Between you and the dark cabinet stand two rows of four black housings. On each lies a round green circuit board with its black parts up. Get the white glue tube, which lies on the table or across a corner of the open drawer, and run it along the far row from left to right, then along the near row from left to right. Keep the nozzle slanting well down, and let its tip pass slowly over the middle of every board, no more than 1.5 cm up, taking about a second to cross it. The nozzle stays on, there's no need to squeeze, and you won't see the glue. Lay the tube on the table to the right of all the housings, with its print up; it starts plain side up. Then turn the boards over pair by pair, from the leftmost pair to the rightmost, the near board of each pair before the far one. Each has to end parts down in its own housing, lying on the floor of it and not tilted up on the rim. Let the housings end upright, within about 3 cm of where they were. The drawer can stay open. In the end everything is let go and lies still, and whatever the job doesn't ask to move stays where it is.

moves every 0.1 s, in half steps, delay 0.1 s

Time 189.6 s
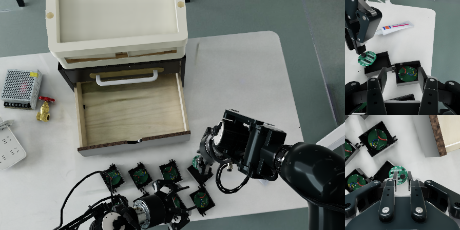C571 R517750303479598504520501598022e558637271 L505740273575560527466500594053e406687221

L371442503
L373442504e402422472
L396452501e424428476
L413462503
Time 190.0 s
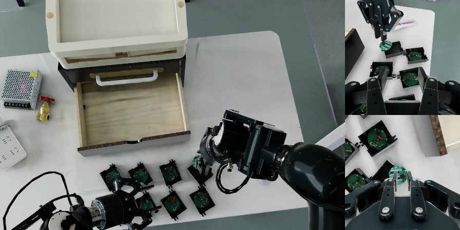C571 R517750303479598504520501598022e558638271 L482729273575560528465500594053e389676216

L450476502
L472490500
L492496497
hold
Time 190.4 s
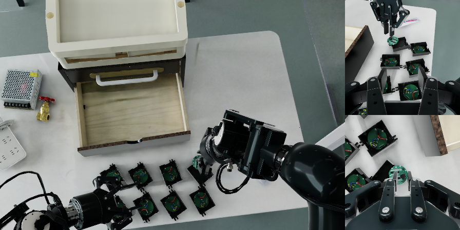C571 R517750303479598504521501598022e558638271 L475726273575560528465499594053e383669214

hold
hold
R500504502 L500500498510506501500
R500508502 L500500498518514505500
R498518500 L500504496537528515506
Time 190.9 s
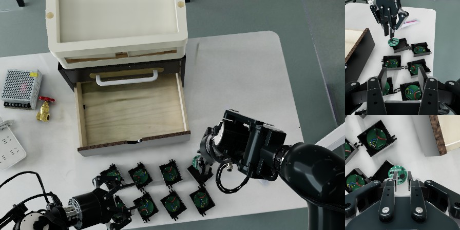C571 R517751303479598504521500598022e558639271 L475726273575560528470493595053e383668214

R498526498 L502498500556540521506
R498528496 L500498498574552526508
R496526496 L500500500584560531505
R498516498 L500502496585562535500
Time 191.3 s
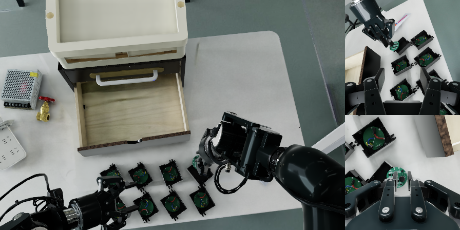C571 R517755303479598504521500598022e557642271 L475726273575558532510443581061e381665215

R500510498 L500500498587560535500
L502498498587560535500e495476516
L502498498585560537500e497478518
R500502500502500500484 L500498498587560541500
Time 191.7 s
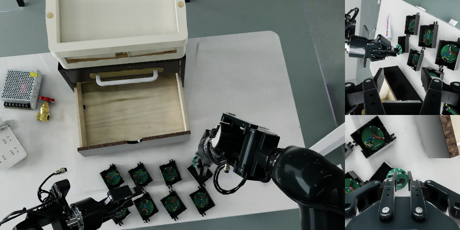C571 R517756303479598504521501598022e556643271 L475726273574556536554418517062e380662217

R500502498502500500484 L500500500585558541500
R502502500500500500487 L502498498585558541500
R502500500 L500498500587558541500
R502498500 L500500498585558543500
